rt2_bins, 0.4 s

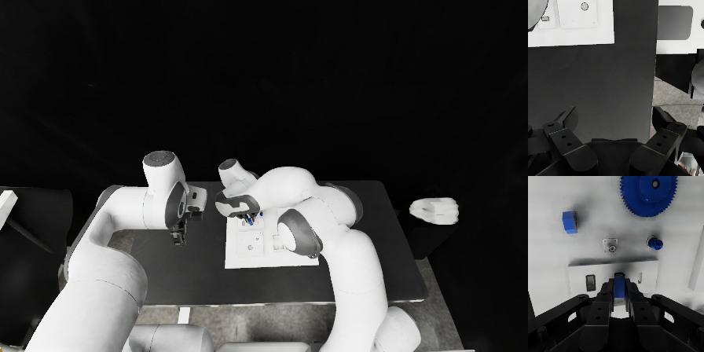R 533 48 45, -12 -23 -97, 5 -97 23, 11. L 331 247 307, -2 1 -100, -100 1 2, 85. Camera -111 21 1093, 65 -3 -76, -2 -100 2

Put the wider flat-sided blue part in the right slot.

0 127 125 126 144 120 127 255 128 128 128 128 128 128 0
